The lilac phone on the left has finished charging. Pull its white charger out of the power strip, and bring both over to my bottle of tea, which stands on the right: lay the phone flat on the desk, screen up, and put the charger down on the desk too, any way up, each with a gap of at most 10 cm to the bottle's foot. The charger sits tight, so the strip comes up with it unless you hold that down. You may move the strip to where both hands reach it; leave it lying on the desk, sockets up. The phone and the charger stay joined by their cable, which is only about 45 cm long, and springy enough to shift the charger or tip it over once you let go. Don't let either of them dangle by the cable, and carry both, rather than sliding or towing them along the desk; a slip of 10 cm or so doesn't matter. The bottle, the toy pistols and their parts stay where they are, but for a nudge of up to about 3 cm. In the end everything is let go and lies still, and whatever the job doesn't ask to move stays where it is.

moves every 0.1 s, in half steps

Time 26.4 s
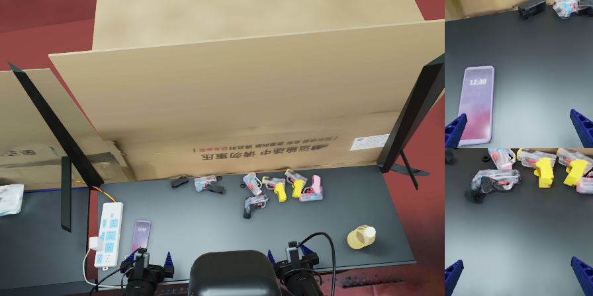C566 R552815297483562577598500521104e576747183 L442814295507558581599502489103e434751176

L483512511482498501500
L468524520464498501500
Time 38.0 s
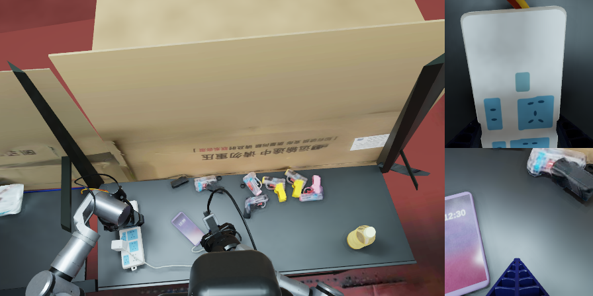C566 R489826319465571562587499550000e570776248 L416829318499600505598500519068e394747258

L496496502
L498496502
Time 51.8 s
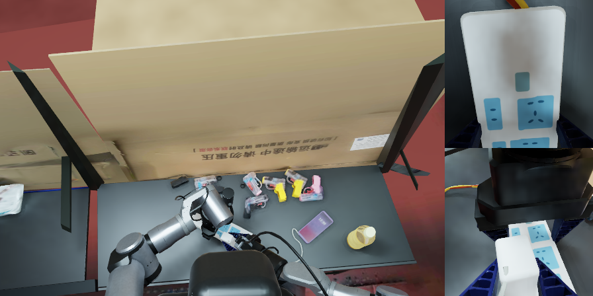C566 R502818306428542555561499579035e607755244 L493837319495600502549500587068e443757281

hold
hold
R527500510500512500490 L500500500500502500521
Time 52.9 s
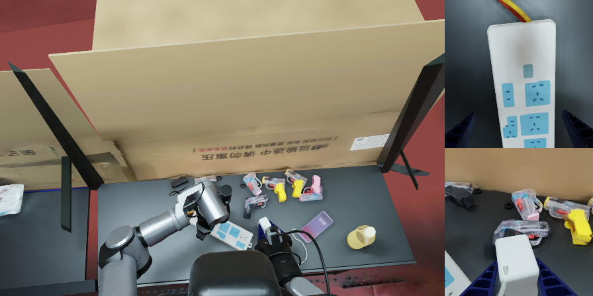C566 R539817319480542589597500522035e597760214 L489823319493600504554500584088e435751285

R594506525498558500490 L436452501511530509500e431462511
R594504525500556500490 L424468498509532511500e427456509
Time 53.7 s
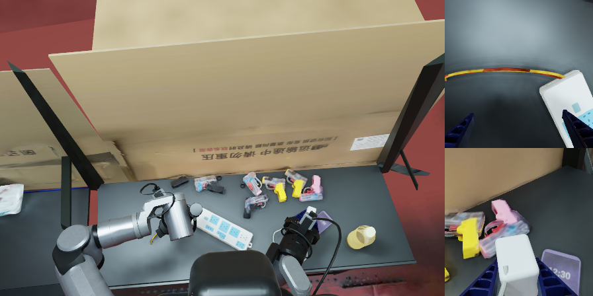C566 R583819327552542574582500442035e571773217 L461812319485597521581500559088e410737284

R611502516500556500490 L494498500
R611502514500554500490e499518590
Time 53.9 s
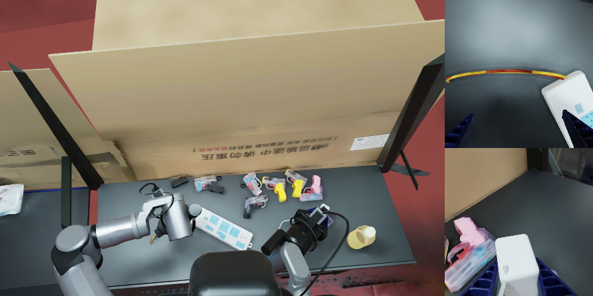C566 R594819328566543562568501427035e568776225 L460812319485597521581500558088e410736284

R609504514500554500490e515510601 Le499482508
R591514515500542496490 Le497478510
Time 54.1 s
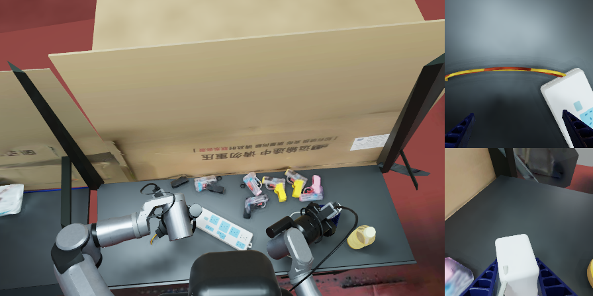C566 R605820330576542549554501416035e570776235 L461812319485597521582500558088e410735284

R568534509500530498490 L496496504
R538546499498516500490e517494539
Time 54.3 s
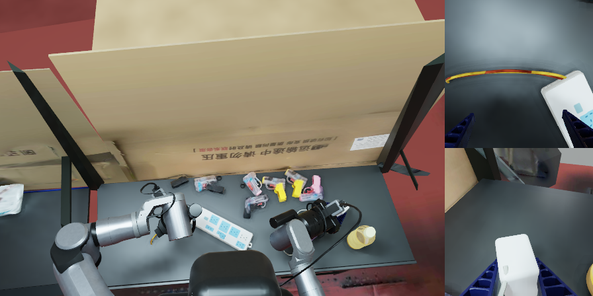C566 R611824330581542542545501411035e570776240 L461812319485597521582500558088e410734284

R516542499e524494524
R504532500
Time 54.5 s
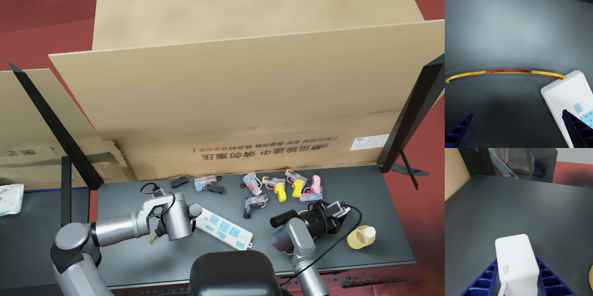C566 R612828330581542540544501410035e572776243 L461812319485597521582500558088e410734285

R500526500 Le499480508
R500512502 Le499482508
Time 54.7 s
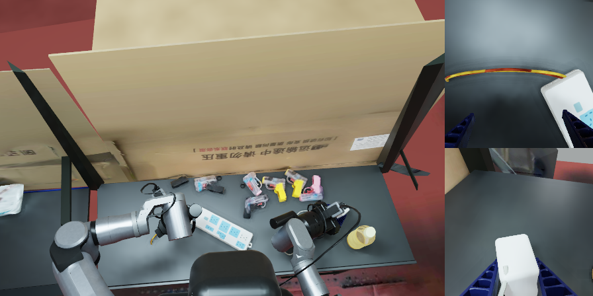C566 R612830330581542540544500410035e572776243 L461812319485597521582500558088e410732285

R500504500e510498505
Re510498503
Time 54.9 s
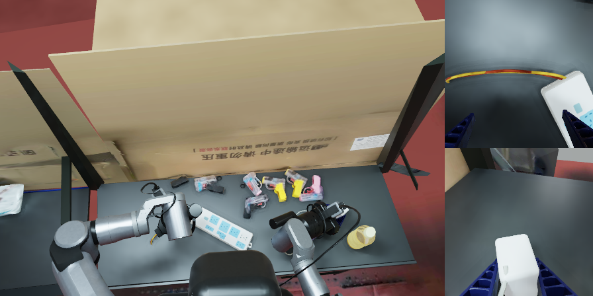C566 R612830330581542541545500411035e572776244 L461812319485597521582500558088e410732285

hold
hold
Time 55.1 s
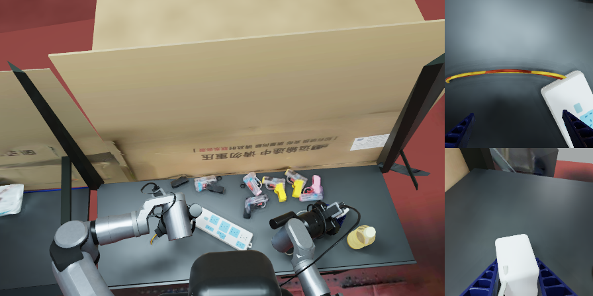C566 R612830330581542541545500411035e573775244 L461812319485597521582500558088e410732285

hold
hold
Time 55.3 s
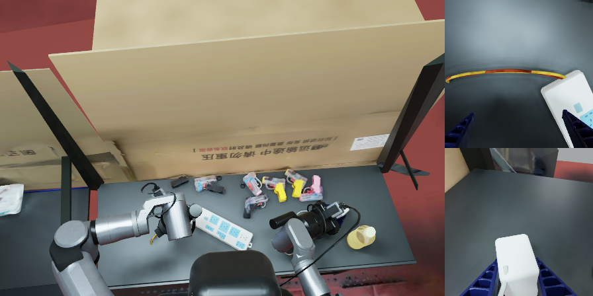C566 R612830330581542541545500411035e573775244 L461812319485597521582500558088e410732285

hold
hold
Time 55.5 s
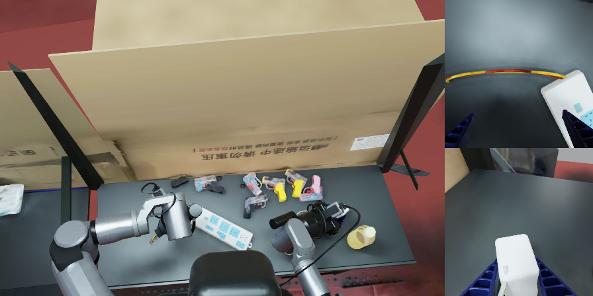C566 R612830330581542541545500411035e573775244 L461812319485597521582500558088e410732285

R500500500500500500529
R500500500500500500529
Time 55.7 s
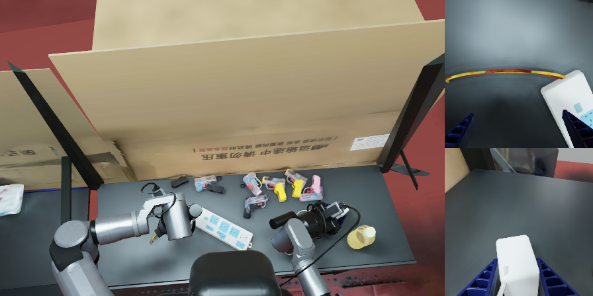C566 R612830330581542541545500411047e573775244 L461812319485597521582500558088e410732285

R500500500500500500524
R500500500500500500505
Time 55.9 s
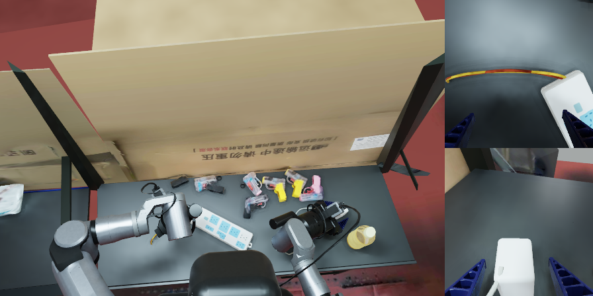C566 R612830330581542541545500411062e573775244 L461812319485597521582500558088e410732285

hold
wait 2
R486480493
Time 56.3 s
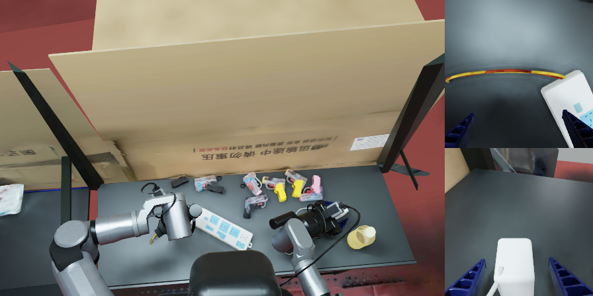C566 R612829330581542541545500411062e573776243 L461812319485597521582500558088e410732285

R475458488
R461448483500496504500
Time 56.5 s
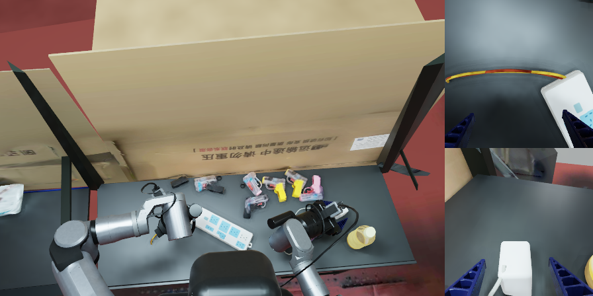C566 R609824329581542541545500411062e573776242 L461812319485597521582500558088e410732285

R455448479498494506500e516498477
R442446472495486512513e525494464
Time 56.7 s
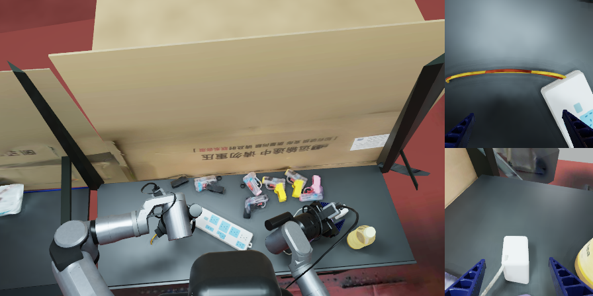C566 R604819326579545543548499412064e574775239 L461812319485597521582500558088e410732285

R432438469493476516513
R442450472493478516513
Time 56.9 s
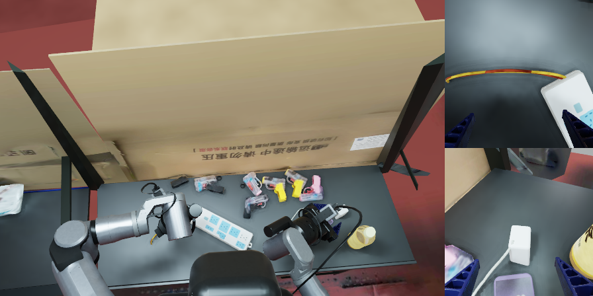C566 R597813323572551548555499417075e576775234 L461812319485597521582500558088e410732285

R455462479495484512507
R477482488498492506500
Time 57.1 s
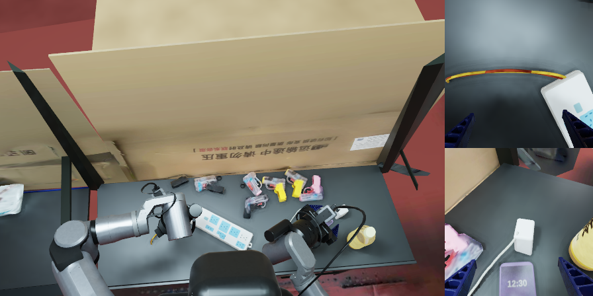C566 R593809322568554550559500419079e577774232 L461812319485597521582500558088e410732285

R492496495
R500502496
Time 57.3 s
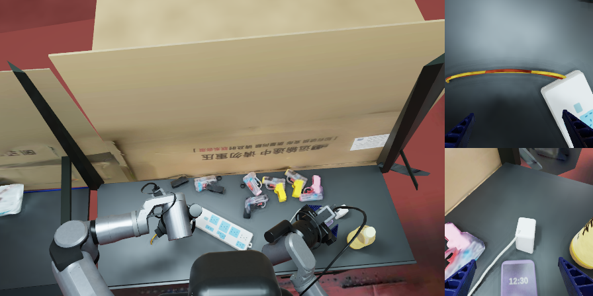C566 R593809321567554551560501420080e577774232 L461812319485597521582500558088e410732285

hold
hold
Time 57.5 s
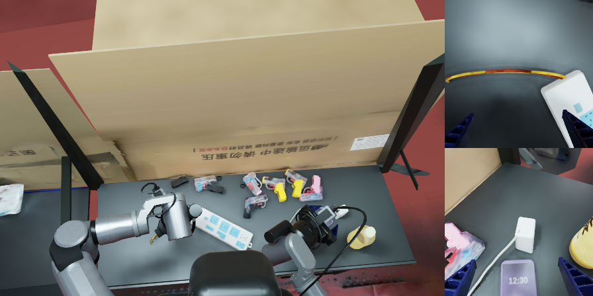C566 R593809321567554550560500420080e577774232 L461812319485597521582500558088e410732285

hold
hold
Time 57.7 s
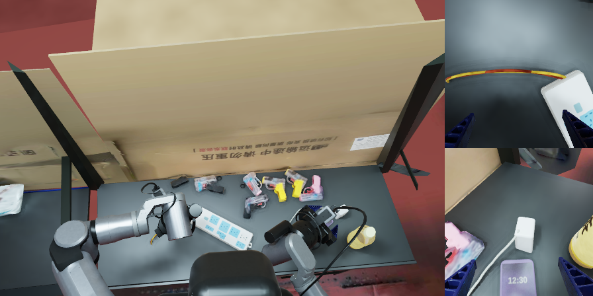C566 R593809321567554550560500420080e577774232 L461812319485597521582500558088e410732285

hold
hold
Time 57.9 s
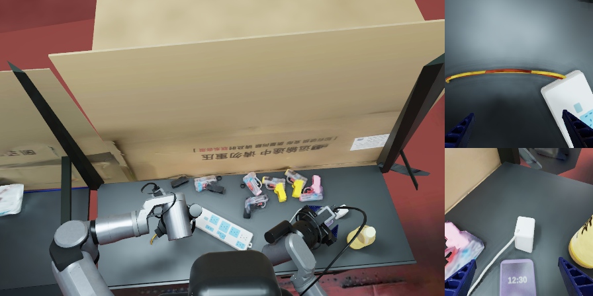C566 R593809321567554550560500420080e577774232 L461812319485597521582500558088e410732285

hold
hold
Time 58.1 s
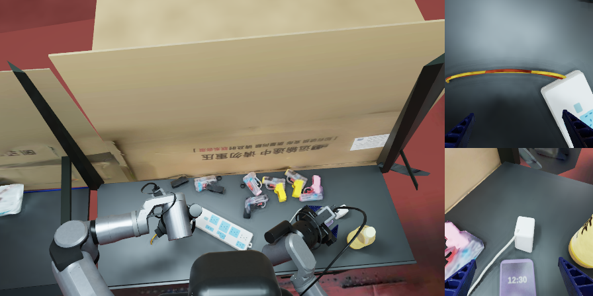C566 R593809321567554550560500420080e577774232 L461812319485597521582500558088e410732285

hold
hold
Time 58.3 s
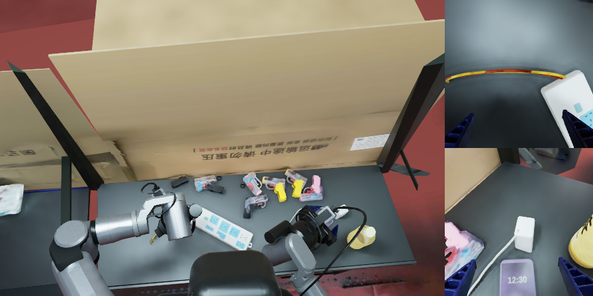C566 R593809321567554550560500420080e577774232 L461812319485597521582500558088e410732285

done
